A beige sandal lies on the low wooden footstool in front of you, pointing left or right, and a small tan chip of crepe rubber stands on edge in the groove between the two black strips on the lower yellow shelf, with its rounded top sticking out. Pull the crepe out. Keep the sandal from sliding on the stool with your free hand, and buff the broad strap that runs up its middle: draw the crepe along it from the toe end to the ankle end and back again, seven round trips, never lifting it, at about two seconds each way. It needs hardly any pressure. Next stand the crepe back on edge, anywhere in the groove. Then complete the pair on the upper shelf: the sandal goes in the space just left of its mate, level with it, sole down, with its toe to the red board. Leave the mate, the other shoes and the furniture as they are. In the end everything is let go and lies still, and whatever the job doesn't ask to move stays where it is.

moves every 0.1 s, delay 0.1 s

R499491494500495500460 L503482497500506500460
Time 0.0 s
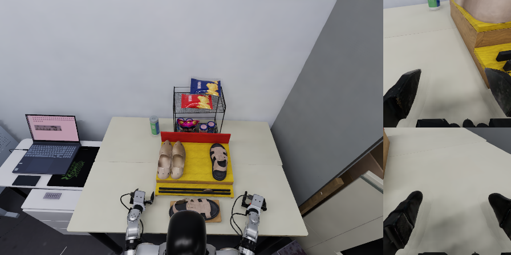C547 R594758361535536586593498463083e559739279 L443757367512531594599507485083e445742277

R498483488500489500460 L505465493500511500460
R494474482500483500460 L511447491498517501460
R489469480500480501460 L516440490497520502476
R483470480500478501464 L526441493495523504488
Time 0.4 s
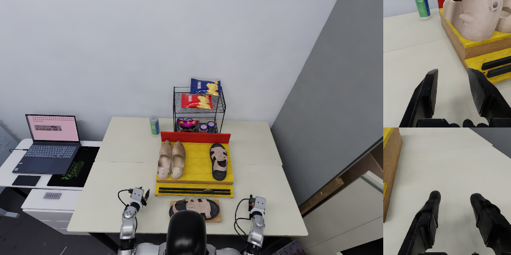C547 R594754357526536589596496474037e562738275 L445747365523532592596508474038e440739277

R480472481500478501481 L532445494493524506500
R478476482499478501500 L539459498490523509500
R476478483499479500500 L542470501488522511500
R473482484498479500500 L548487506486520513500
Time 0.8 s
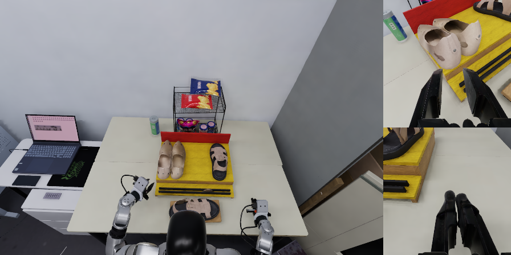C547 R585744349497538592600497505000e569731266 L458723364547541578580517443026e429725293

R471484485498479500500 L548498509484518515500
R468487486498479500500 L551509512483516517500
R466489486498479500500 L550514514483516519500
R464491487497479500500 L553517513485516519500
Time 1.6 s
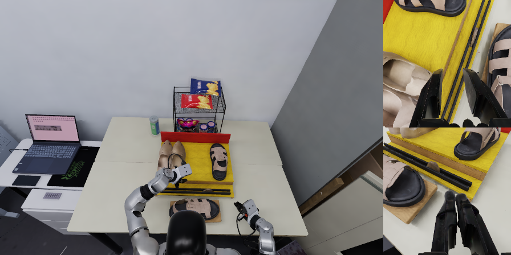C547 R561737342452543576584498554000e575723263 L499723368553576536534520408026e446700326

R455502490497479499500 L551521497498519504500
R456507492496482499500 L546527496499517501500
R459511494496485500500 L540531499501514499500
R469515498497491500500 L524530505502508499500
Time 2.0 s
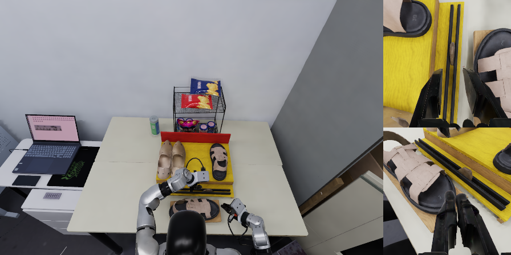C547 R543737339433546558565499576000e576723268 L521735363555583514504514401026e462701330

R478517501498495499500 L512527509503504499500
R489512502 L503512511503500499500
R497505502 L502501509503499499500
R502501502 L500494508503499499500
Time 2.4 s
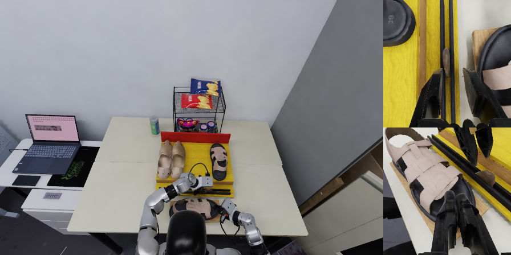C547 R534742339428548551559501581000e576724272 L525746363556582510498513401026e466706329

R503500502 L501493506
R503500502 L500493506
R503500502 L500493506
R503500502 L500494505
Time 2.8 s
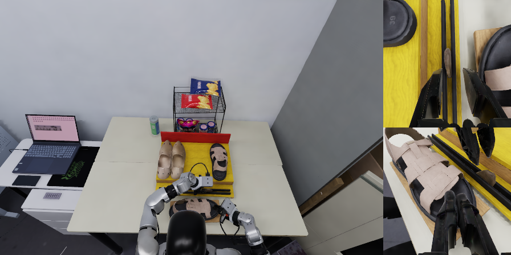C547 R534742339428548551559501581000e576724272 L525745363556582510498514401026e466706329

R502500502 L501495504
R502500501 L501496502
L501498501
hold
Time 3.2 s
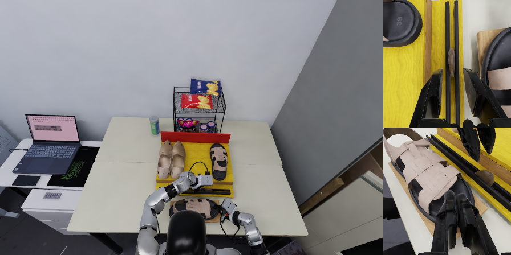C547 R535742339429548552559501581000e576724272 L525744364556582512499515401026e466706329

hold
hold
R500508501 L502507501
R500515502 L503515502
R499518501 L502521503
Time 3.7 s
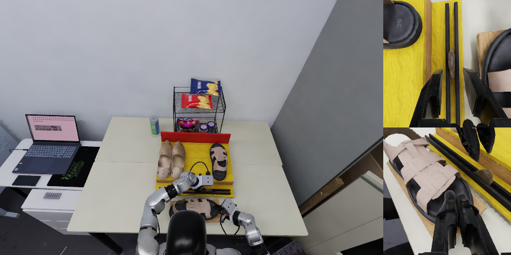C547 R535743340429547553560501580000e575725272 L526745364557581512499516401026e467707329

R499517500 L499522503
R499512499 L499516502
R499510499 L499513502
R498510499 L499513501
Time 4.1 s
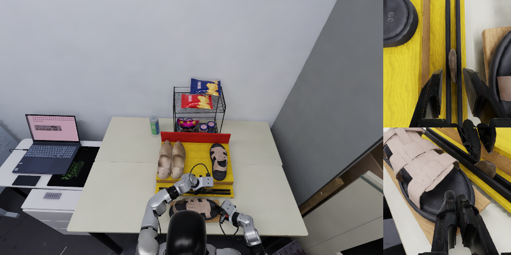C547 R536748340430548553561501579000e574727271 L527750365557581512499516401026e468709328

R498508499 L498511500
R499507498 L498510500
R501508497 L498509500
R502510496 L498510500
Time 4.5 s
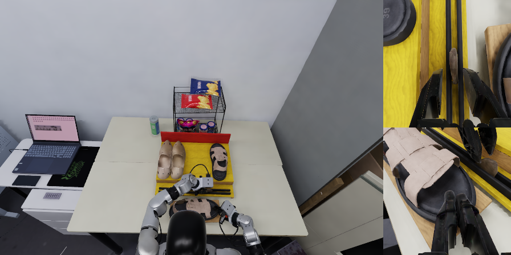C547 R536750341429546553560500580000e573727271 L527752366557581513499516401026e469710328

R503513495 L499510499
R503513494496501499500 L499508499
R503512495496501499500 L498506499
R502511495495501499500 L498505498
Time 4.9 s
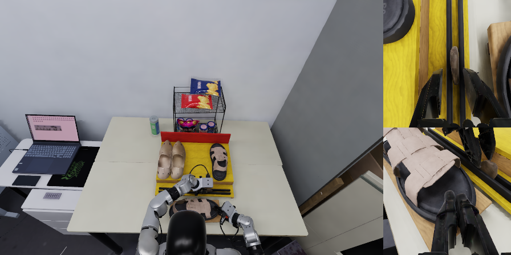C547 R536750341428544554559498581000e573728270 L527754366557581513499516401026e470711328

R502511495495501499500 L499505498
R502511495495501499500 L499505498
R502511495495501499500 L498505498
R502511495495501499500 L499503499
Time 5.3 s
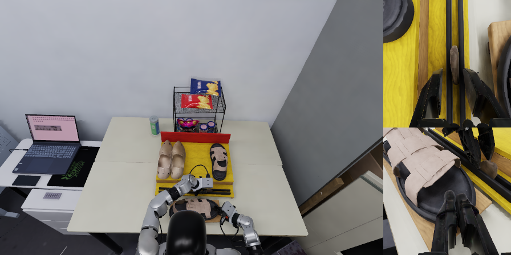C547 R536750341428543554559497581000e573728270 L527755366557581513499516401026e470711328

R502511495495501499500 L499502499
R502511495495501498500
R502511495495501498500
R502511495495501498500
R502511495495501498500
R502511495495501499500
R502511495495501499500
R502511495495501498500
